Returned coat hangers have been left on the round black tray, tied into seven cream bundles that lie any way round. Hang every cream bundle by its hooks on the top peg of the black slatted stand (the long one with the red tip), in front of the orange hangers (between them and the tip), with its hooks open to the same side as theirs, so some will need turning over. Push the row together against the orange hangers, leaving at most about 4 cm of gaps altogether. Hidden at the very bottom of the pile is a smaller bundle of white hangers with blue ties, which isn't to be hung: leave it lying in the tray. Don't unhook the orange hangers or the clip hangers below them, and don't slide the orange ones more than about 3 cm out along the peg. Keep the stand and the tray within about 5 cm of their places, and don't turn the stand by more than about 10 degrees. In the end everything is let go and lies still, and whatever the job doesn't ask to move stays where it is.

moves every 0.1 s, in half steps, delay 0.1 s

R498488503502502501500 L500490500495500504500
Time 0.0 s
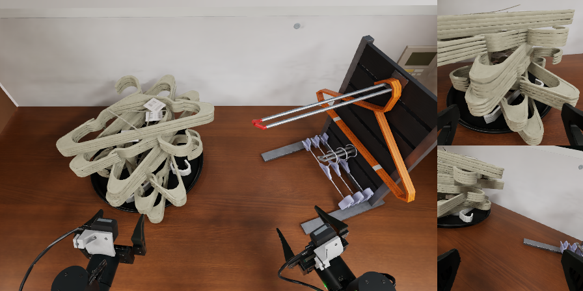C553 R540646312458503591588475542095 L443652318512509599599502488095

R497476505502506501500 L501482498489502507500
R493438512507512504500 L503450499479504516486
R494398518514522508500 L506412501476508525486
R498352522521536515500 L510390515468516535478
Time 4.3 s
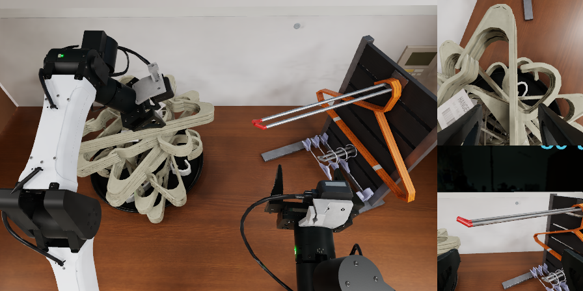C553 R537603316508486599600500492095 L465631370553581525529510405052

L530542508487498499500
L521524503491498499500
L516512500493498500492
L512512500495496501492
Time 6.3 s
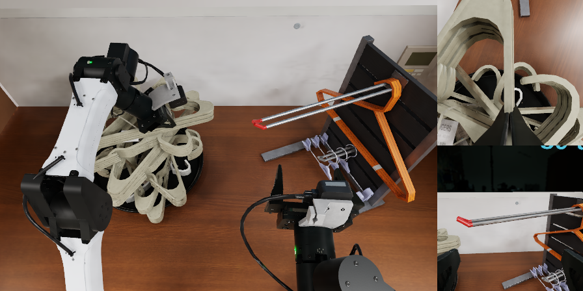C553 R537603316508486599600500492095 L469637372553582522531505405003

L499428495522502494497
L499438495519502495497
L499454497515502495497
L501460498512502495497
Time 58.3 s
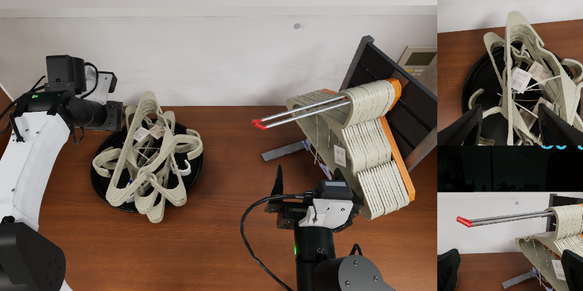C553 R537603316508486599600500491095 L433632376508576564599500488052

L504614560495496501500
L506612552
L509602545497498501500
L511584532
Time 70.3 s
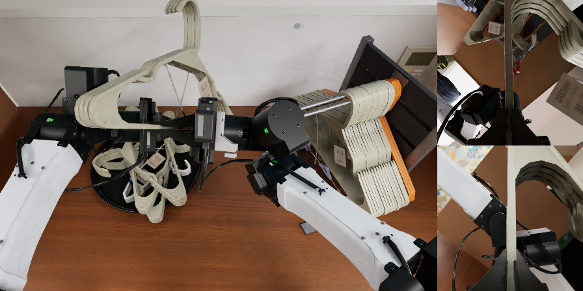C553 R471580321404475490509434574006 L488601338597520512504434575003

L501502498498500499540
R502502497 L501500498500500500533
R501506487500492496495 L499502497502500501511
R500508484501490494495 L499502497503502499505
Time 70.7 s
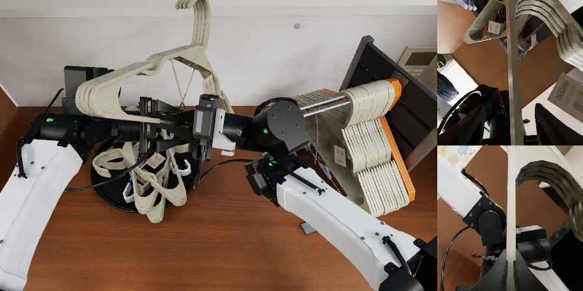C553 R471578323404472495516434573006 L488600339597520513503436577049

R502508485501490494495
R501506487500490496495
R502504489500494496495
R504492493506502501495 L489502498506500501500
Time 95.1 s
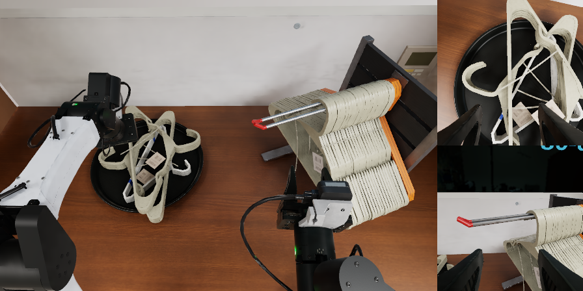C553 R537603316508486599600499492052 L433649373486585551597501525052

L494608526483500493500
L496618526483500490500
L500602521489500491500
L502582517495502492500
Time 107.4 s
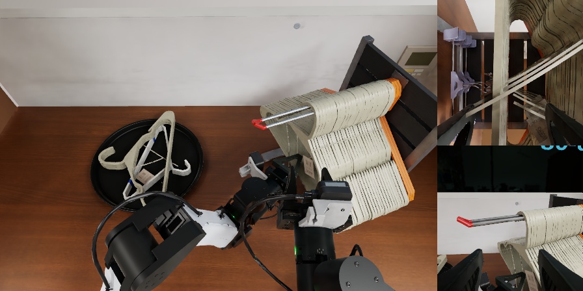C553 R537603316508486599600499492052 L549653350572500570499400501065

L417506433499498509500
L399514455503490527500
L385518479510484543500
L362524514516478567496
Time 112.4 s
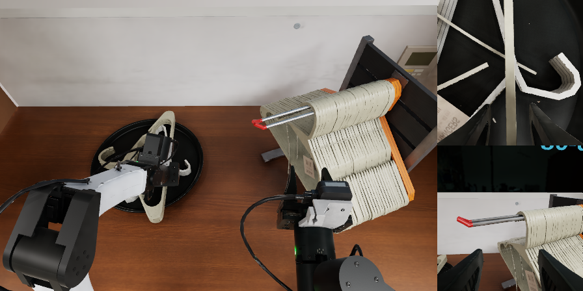C553 R537603316508486599600499492052 L459686365502584554600500497034

L505482519506498497488
L504488514505498496492
L502494508502498497476
L501498503501498498479
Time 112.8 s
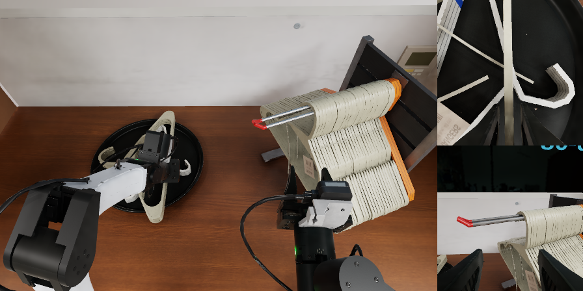C553 R537603316508486599600499492052 L459684367502583556600499498005

L501498503500498500495
hold
L502494501
L501490498
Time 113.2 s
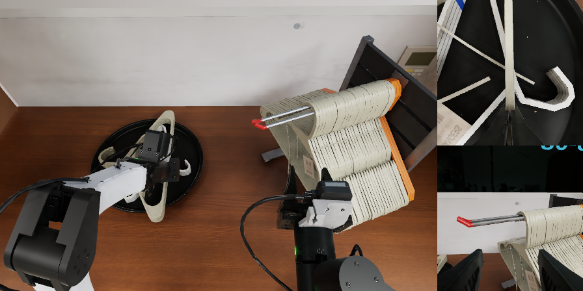C553 R537603316508486599600499492052 L459684368502583556600498499004

L501474498
L502458501
L502446501
L502436501
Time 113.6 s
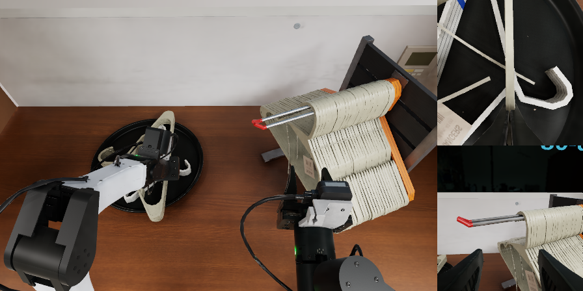C553 R537603316508486599600499492052 L459682367502584554600498499003

L501436503507502500497
L502436504510502499497
L502440508513502498497
L501444510514502499497
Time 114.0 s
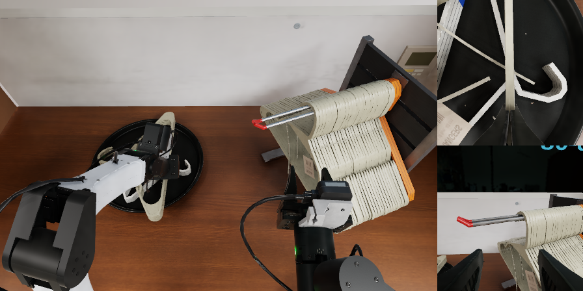C553 R537603316508486599600499492052 L459680366502586551600498499003

L501446510514500499497
L499448509513500501497
L499448509513500501497
L498448511513500501497
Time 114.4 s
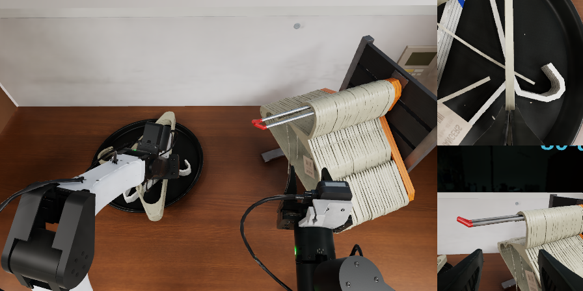C553 R537603316508486599600499492052 L460679366503586552600497499003

L499454509511500502497
L499472506508500502497
L497492501
L496502500
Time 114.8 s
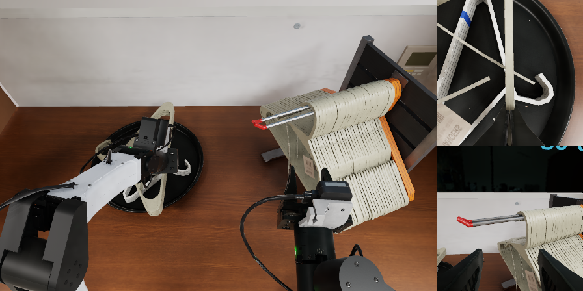C553 R537603316508486599600499492052 L460673368504583556600496499003

L497506498
L497506498
L498506499
L499506497
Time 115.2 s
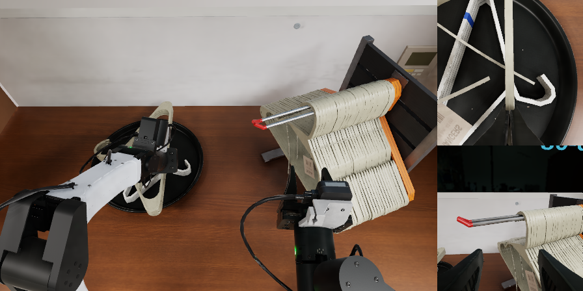C553 R537603316508486599600499492052 L459673368503582557600497500003

L499506497
L499506497
L499506497
L499506497
L499506497
L499506497
L500506496
L500506496
L500506496
L499504497
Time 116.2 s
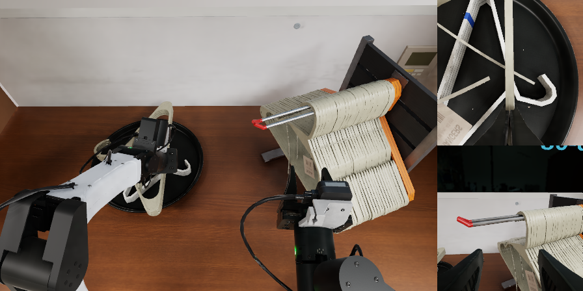C553 R537603316508486599600499492052 L459673368502582557600498499003

hold
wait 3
R485494505500492504500 L504484500507496492498
R472486509499482509500 L509468501514492485498
R436470518492458521500 L520426493531482463498
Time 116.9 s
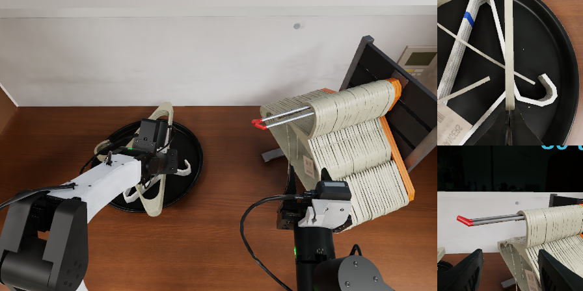C553 R536603316507487599600498492052 L459673368503582558600497499003

R407448524489438535500 L530388488545474443498
R380436531472422555500 L545354466554474416498
R361436532456410567500 L558342448556478396498
R352440534438410577500 L565348425548488382498
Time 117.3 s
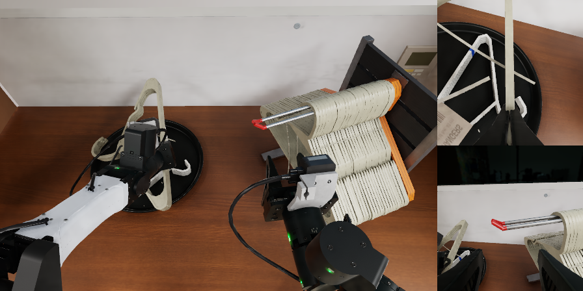C553 R524599321483500599598507517052 L462654366513557581595469506003

R350444530424410578500 L567358414542500374498
R355448531416414576500 L561366408533512369498
R360452529411416573500 L556370408525522366498
R378464526418422565500 L550374407518534367498
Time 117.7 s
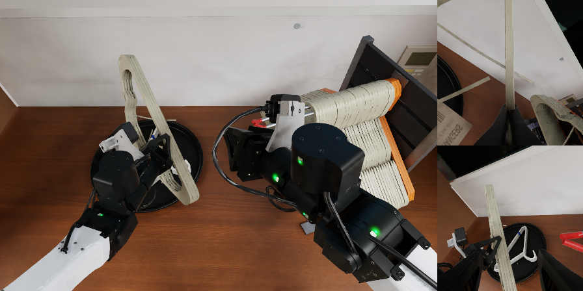C553 R504594332446527580579548538052 L469625354532509594558420488003

R399466522425428560500 L547376405514546369498
R428476509442442547500 L539394409511554383498
R451480501458454536500 L534412415507558397498
R472480488474468524500 L529446436501552424498
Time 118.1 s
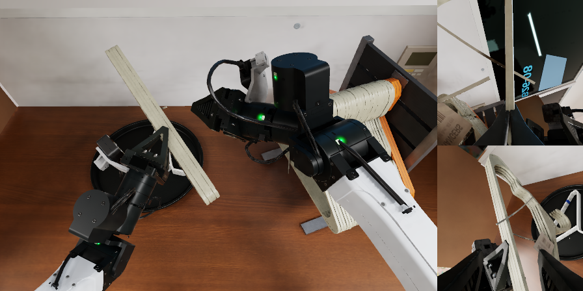C553 R489592341417533546550580533052 L474599337539461583487408463003

R488476486486480515500 L526468452496546447498
R496480486494488510500 L521488475495532469498
R501484494498494508500 L520496486496524484498
R503488499499496506500 L518500492497518494498
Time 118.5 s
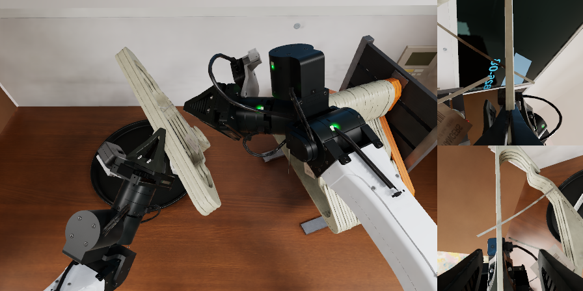C553 R487591339413531538544584532052 L474595332540452578464413466003

R504490500 L519504495497514498498
R503490502 L519504495498514499498
R502492501 L519504495498512499498
R500494500 L516504496499510502498
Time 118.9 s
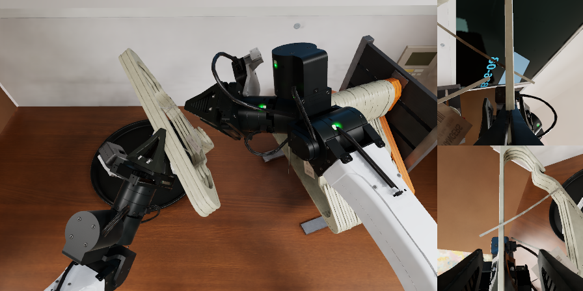C553 R487590339412530536542585531052 L475595331541452577460414468003

R499496502 L513504498499508502498
L506504501
L503504502
hold
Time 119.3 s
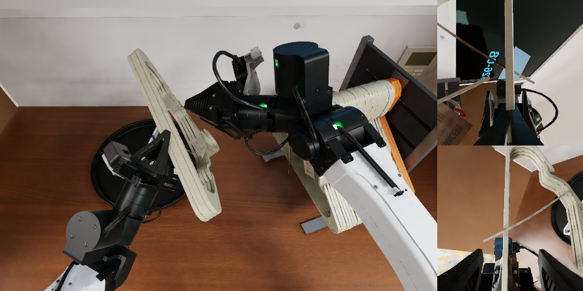C553 R487589339411529536541585532052 L477595331545452575459414470003

hold
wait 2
R491502507
R481502512499500497500
R460506525
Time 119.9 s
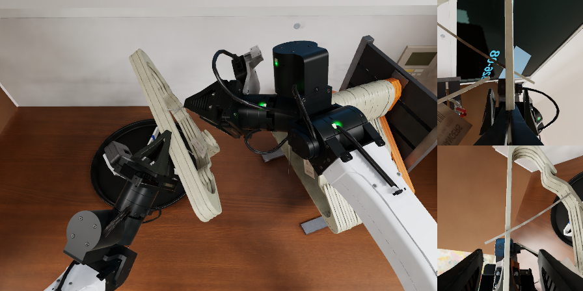C553 R487589339411529536541585532052 L477596331545452575459414470003

R443512534499502495500
R425522533497502494500
R418526533497504494500
R430526528499504495500
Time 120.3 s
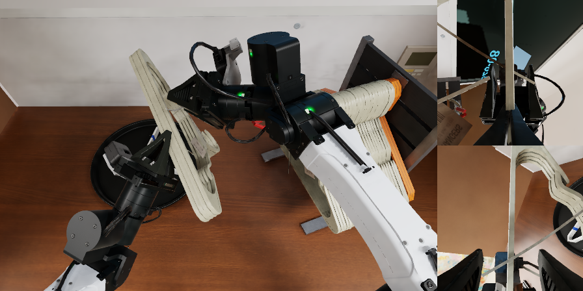C553 R478590345411530535541585533052 L477596331545452575459414470003

R441522526
R459516518
R471510511
R480506502501504498492
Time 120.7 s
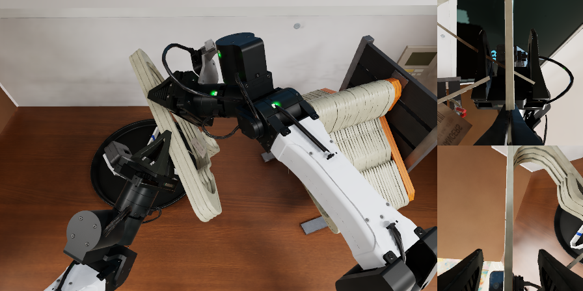C553 R469594349412531535543584532052 L477596331545452575459414470003

R487502499501504498492
R490502497500502500488
R490504497500502500491
R490506497499502497488
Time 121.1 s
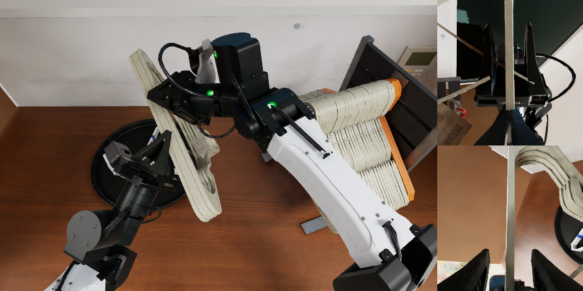C553 R468593350412530536542584533036 L477596331545452575459414470003

R491510495498500496492
R493510496498500496488
R496506500498500499491
R497504501500500500476
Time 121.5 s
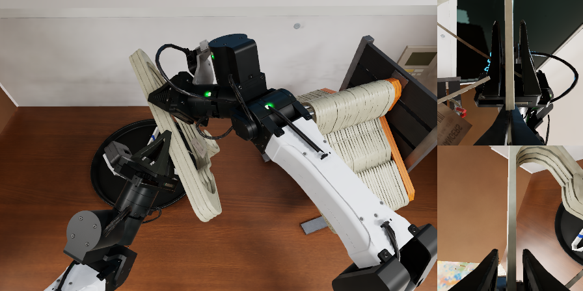C553 R467594350412531536543584532020 L477596331545452575459414470003

R498502499500500500480
R498502499500500500495
R498502499501500498495
R498502499501500498495
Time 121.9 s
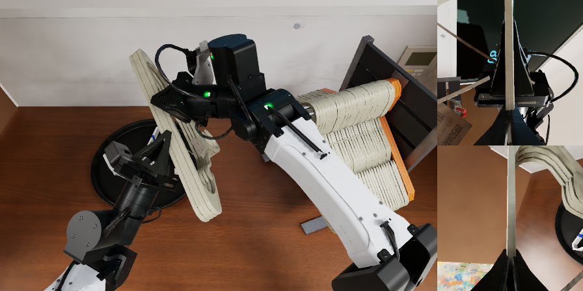C553 R467594350412531536543585531006 L477596331545452575459414470003

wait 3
L500498500500500500540
L500500500500500500540
L500500500500500500533
R505488499 L500502500498500499511
R508478495513500498495 L497506494498500499505
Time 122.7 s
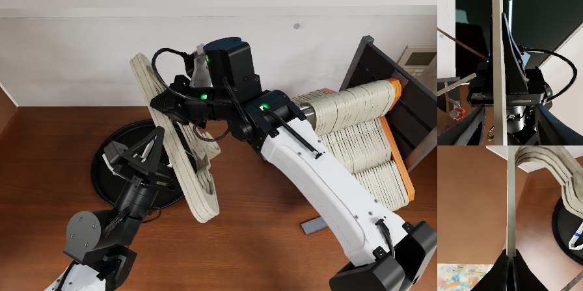C553 R466596350413534537546584530006 L477595331545452575459414469049

R509470493522500494495 L493510489
R512458491546506481495 L481522473
R512444488569508469495 L475538460
R511434490593514452495 L467548450496496502500
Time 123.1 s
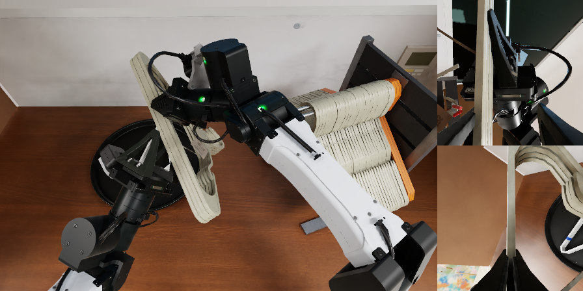C553 R465598350416536540551577538006 L475596327545451574459415468051

R520428502610522439495 L457546447497492501500
R524444523618534425495 L444534458501474498500
R523462539619544417495 L436520471504458498500
R530490543610554407495 L428518492500444500500
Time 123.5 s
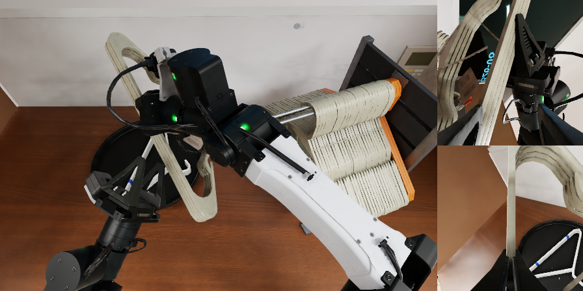C553 R460591348430530565572526565006 L467599317537447576460416462051

R531510530600560401495 L428526509492434502500
R548514521590566395495 L439532517486442504500
R567520516579572389495 L449532516486452504500
R592534513564576382495 L463528511489468503500
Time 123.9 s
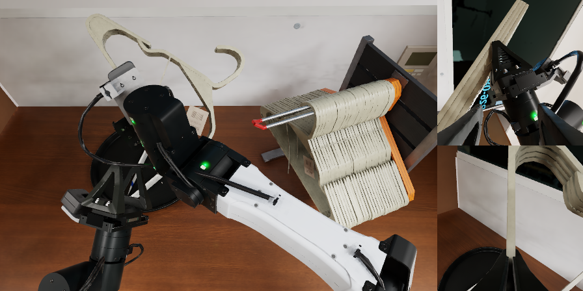C553 R460590350460511591583462541006 L458600317515448584471417453051

R606548509549580378495 L482526508491482504500
R615574505529576380495 L492522505494490503500
R617586499513572387495 L500520504495496504500
R609606497499562400495 L502522504495498504500
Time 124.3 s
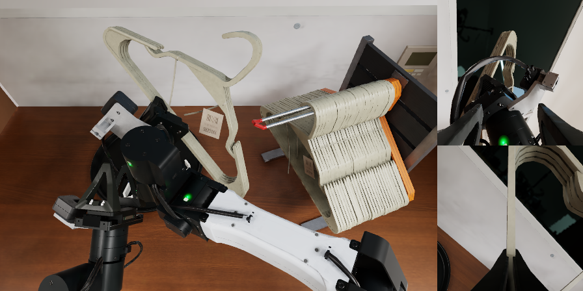C553 R473598351498498600559419499006 L455600317508449586475416452051

R600610496492554414495 L504522505495500504500
R588616496486544429495 L504516505
R579622500483538439495 L505508503
R571626498481532449495 L503506502
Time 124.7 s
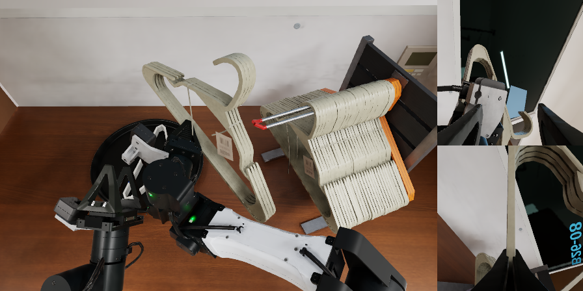C553 R484612349517496598530405491006 L455602317508450586477415453051

R571626498483528458495 L502504501
R573620494484524465495
R574618492483522469495
R571606490486520476495
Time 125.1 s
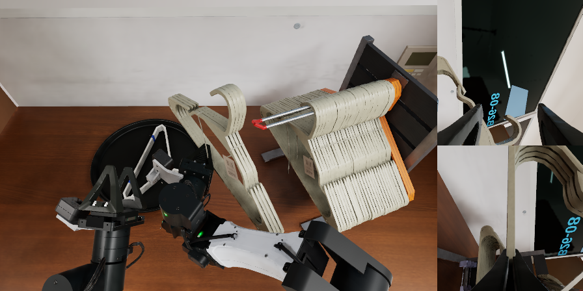C553 R493630348528498596510401495006 L455603318508451587477414454051

R564594489491518481495
R554572490491516483495
R543556493490512485495
R534532497493508491495
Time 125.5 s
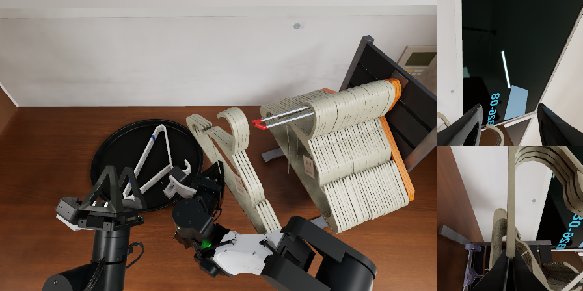C553 R500643346535500594501400499006 L455603318508451587477414454051

R528520500498506496495
R522514502499506497495
R521514503499506497495
R521516503496506495495
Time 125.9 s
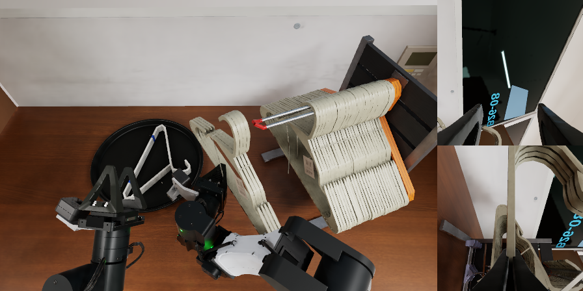C553 R501644345536500593500400499006 L455603318508451587477414454051

R520516502496504495495
R516512500
R509504501
R504500500
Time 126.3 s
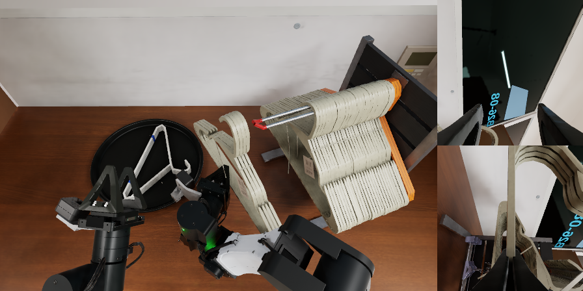C553 R503647346537500593497400502006 L455603318508451587477414454051

hold
hold
hold
hold
